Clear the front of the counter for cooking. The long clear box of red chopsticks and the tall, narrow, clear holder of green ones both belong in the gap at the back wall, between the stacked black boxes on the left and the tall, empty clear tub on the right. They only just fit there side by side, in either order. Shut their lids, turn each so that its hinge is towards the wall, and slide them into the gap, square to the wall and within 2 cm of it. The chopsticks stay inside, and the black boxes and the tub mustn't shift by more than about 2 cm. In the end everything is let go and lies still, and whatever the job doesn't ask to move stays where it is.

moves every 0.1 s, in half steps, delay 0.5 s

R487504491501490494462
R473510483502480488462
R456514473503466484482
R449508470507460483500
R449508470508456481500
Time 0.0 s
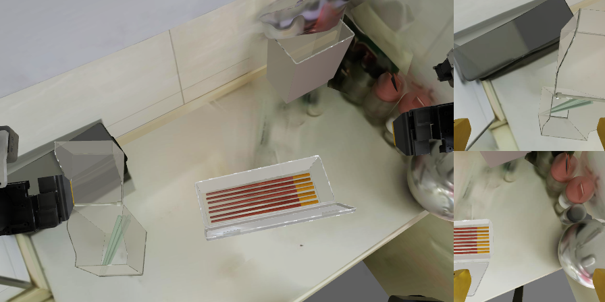C565 R577630322494586550599497517094 L425632293492589546599501516094

R448512472508456481500
R448514472508456481500
R451516470508456481500
R451516470508456481500
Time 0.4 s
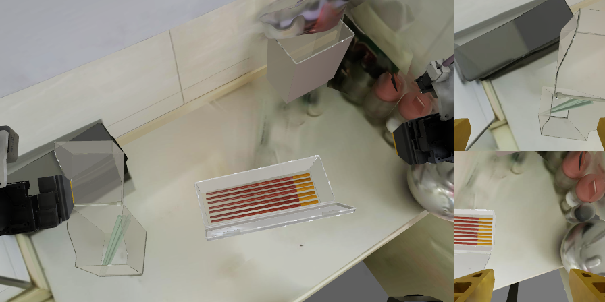C565 R572633319493588547596492528057 L425632293492589546599501516094

R451516470508454481500
R452516472510454481500
R452518472509456483500
R455518471509456483500
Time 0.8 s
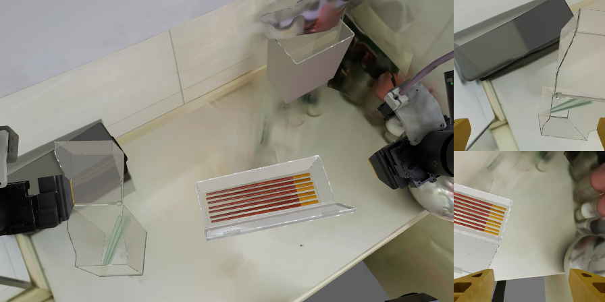C565 R562636314489588546585484550057 L425632293492589546599501516094

R453518471509456483500
R455518471509456483500
R455520469509456483500
R455520469509456483500
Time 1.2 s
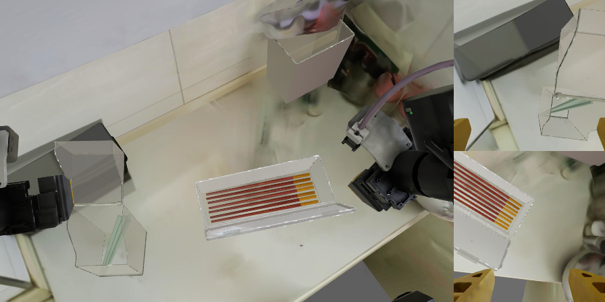C565 R554640309485588545568476570057 L425632293492589546599501516094

R453520469509456485500
R453524471509456485500
R451528470507456483500
R453528471507458483500
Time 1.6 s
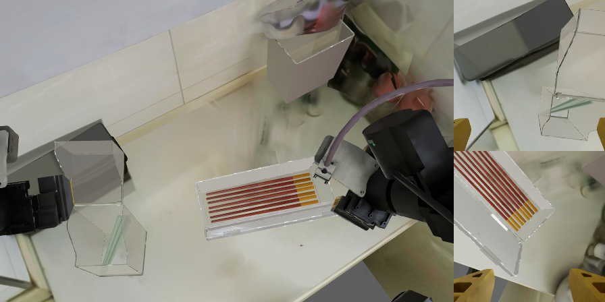C565 R545645303482589542546470583057 L425632293492589546599501516094

R456526475507462485500
R467520483504470489500
R472514485506474491500
R472510485505476493500
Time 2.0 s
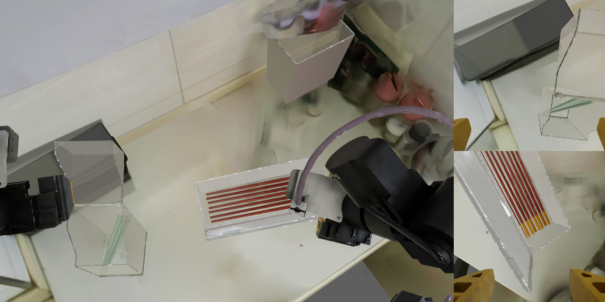C565 R537649297479590539521465591057 L425632293492589546599501516094

R474508485505478495500
R478508490505482495500
R483506491503486496500
R483506491503488496500
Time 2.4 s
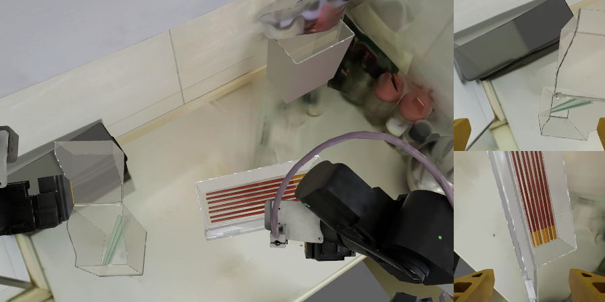C565 R531654293479590537500462593057 L425632293492589546599501516094

R483504491505486497500
R482506488505486497500
R485504491502488498500
R489502496502492498500
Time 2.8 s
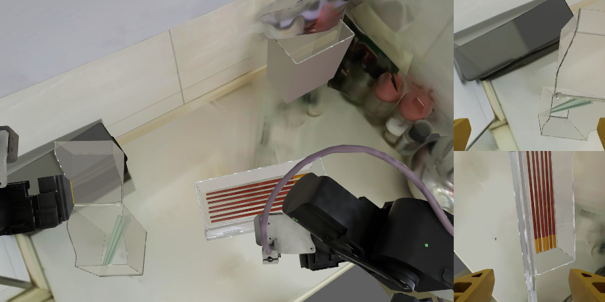C565 R527655291477591536490461592057 L425632293492589546599501516094

R490502498
R492500498
R492500498
R494500499
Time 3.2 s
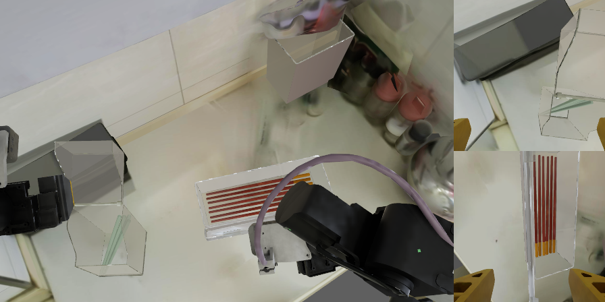C565 R525656289477591535483460590057 L425632293492589546599501516094

R494500499
R494500499
R494500499
R494500499
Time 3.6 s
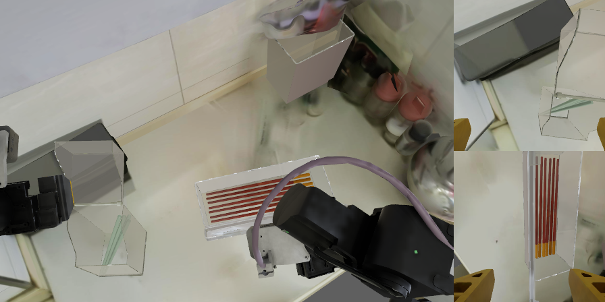C565 R525656288477591535481460590057 L425632293492589546599501516094

R496500499
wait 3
R496522511500500502500
R492544521501500506500
R493564525498500502473
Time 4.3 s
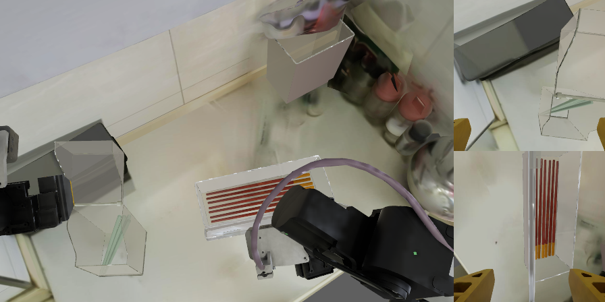C565 R524656288476590536481460589057 L425632293492589546599501516094

R497570528496500499473
R495562524496498499487
R498560520494498499500
R500536510494500499470
R503516505494500501470
R502502502496500501490
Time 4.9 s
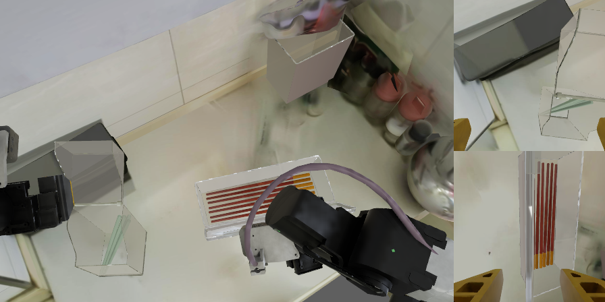C565 R522663292474589538481457588037 L425632293492589546599501516094

R501498504
R501498504
R501498504
R501498504
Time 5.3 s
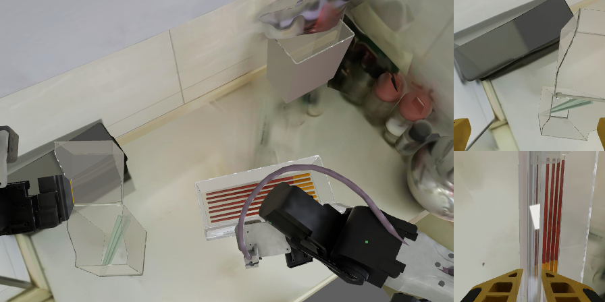C565 R521672295475590537480458588008 L425632293492589546599501516094

R501498504
hold
hold
R496482509491508502496
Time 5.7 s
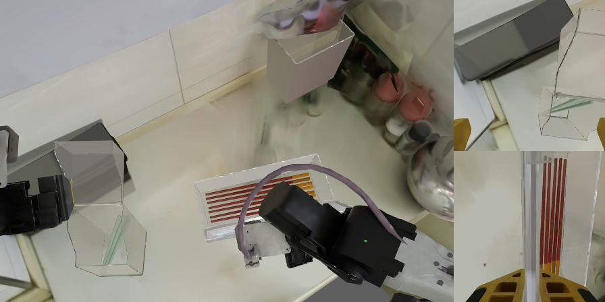C565 R521672295475590536480458589005 L425632293492589546599501516094

R490464519485514501496
R478462520485526501496
R466462520491536504496
R462468519493546507496
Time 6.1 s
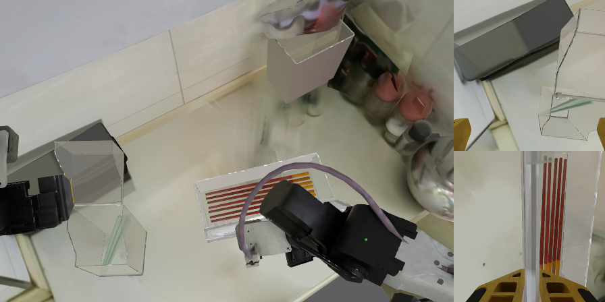C565 R521672295474590536479459589005 L425632293492589546599501516094

R464470518493552507496
R464474518495556505496
R466476518495556505496
R470478521495558507496
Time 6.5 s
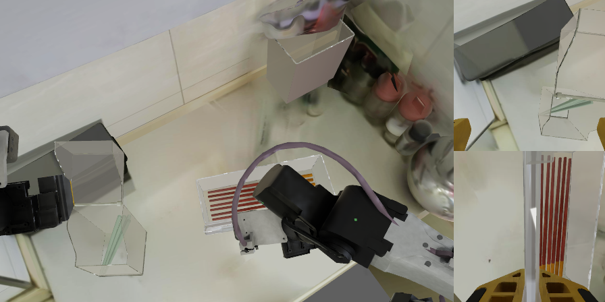C565 R520670297479594529484468593005 L425632293492589546599501516094

R473478523495558507496
R475478524492558509496
R475478526492560509496
R477480526492558511496
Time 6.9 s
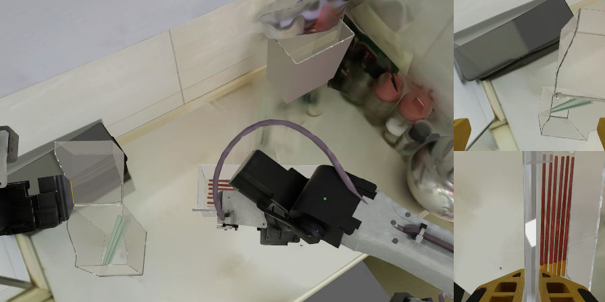C565 R515669299486596525507476597005 L425632293492589546599501516094

R480482529491560513496
R486482530491560513496
R488484530492558511496
R488484532494558511496
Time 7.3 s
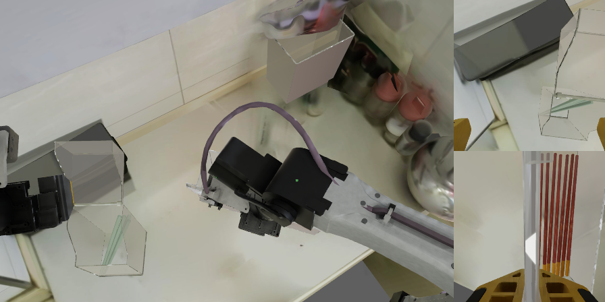C565 R511668301491597521532483593005 L425632293492589546599501516094

R488484532494558511496
R492486533494558511496
R492486533496558511496
R496486532496560511496 L513510498494516501460
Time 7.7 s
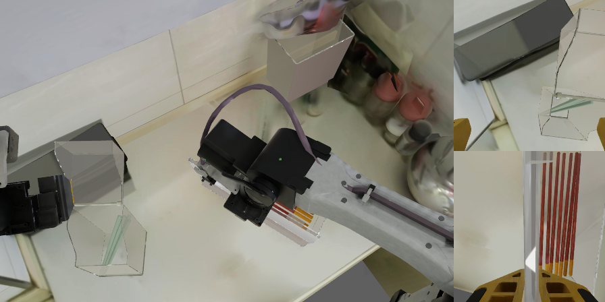C565 R508667305493598517556490582005 L425632293492589546599501516094

R496486532495560513496 L527518495488530500460
R496486532495558513496 L534526492485544501460
R496486534497558514496 L540528491484552501469
R493484535499558516496 L541524490486556499480
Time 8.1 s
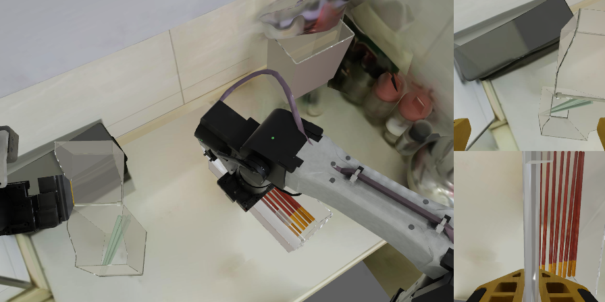C565 R507667311493599515576495564005 L425632293492589546599501516094

R492484539501558518496 L543520488488558500495
R496484540501558516496 L541520486490560498500
R496484540501558516496 L542520484490560498500
R497484538503558517496 L540520483490560498500
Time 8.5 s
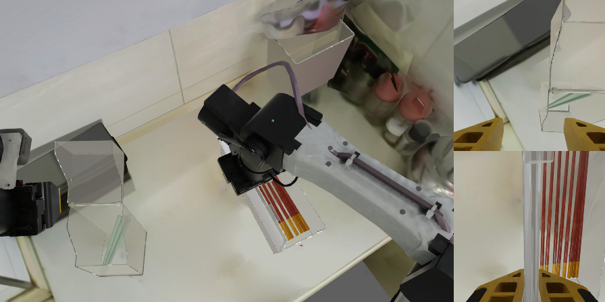C565 R507667316493599514591501541005 L428635293496591542600503504037

R499484536503558517496 L540520483490562498500
R506482532505558517496 L538522483493562497500
R513480529505558517496 L538524481495562495500
R517480526506558520496 L533520478495560495500
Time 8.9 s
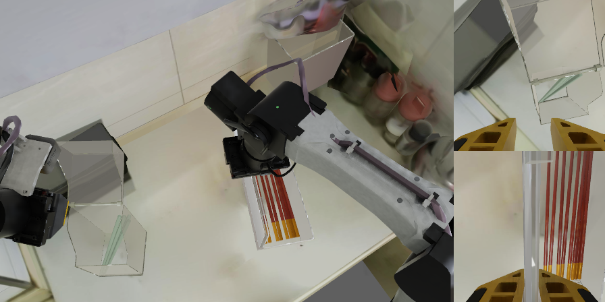C565 R508667321491599515599507516005 L433638291506593536598502478025

R523482521506556520496 L529516475497560493500
R526480515508556520496 L526512470502560492500
R526476515510558520496 L525508466506560491500
R524476515511558518496 L522508461506560489500
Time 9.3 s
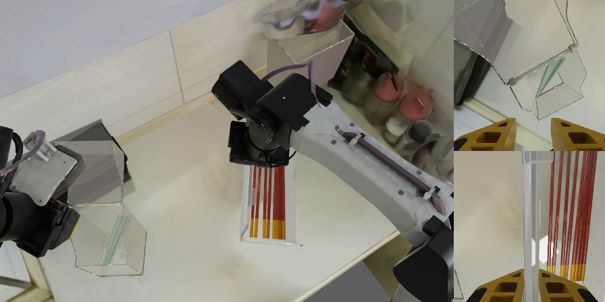C565 R509667326489598517598513489005 L437641289515595529588500452025

R524478515511558518496 L520506459508558489500
R524480515513558517496 L520508459508558489500
R522480514515558517496 L520510461509558487500
R520480512515558517496 L515514464509558487500
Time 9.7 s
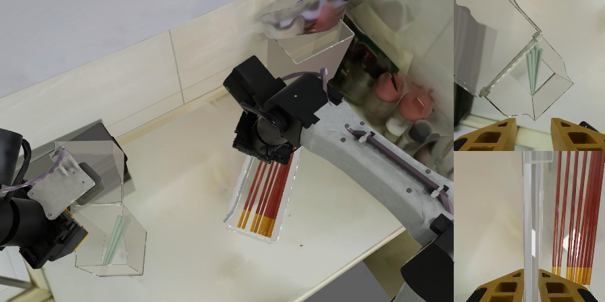C565 R511667330485596522591522465005 L441644286524595520571497430025

R516480511517558518496 L515516466509560485500
R514484511519554518496 L512518470511560486500
R510490510521552516496 L511518476511558486500
R507494516527542517496 L512520482512548488500
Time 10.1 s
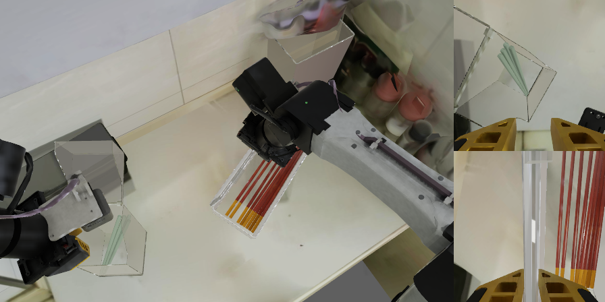C565 R513668333484594531577531444005 L443647280531594513549495413025

R501496516529530518496 L511520488512538492500
R500490510526520515496 L510516492509526494500
R500484502520512510496 L510510500509516496500
R496480499517508507496 L510508500507510495500
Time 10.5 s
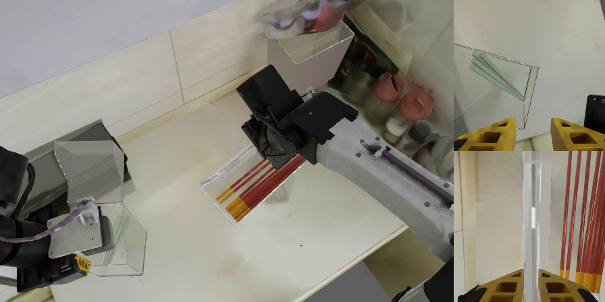C565 R515668336486590541558541430005 L444652276538593504524495403025

R494482499515504507496 L511510498505506497500
R494482501515504507496 L509512498504504499500
R494484499513502505496 L509510498
R494486499513502505496 L507510497504502501500
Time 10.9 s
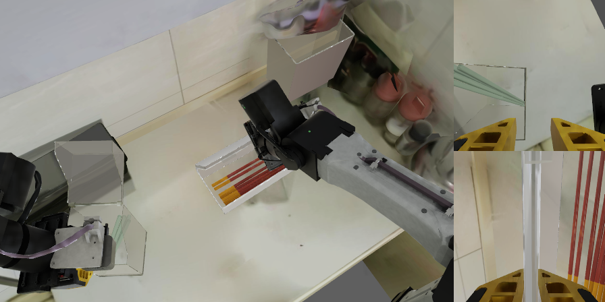C565 R515672340486583553544553428005 L444656274539592499506496400025

R495484495509502504496 L507504497
R498484491508502502496 L505500497
R498482491506502501496 L503496496
R498482491506502501496 L503496496
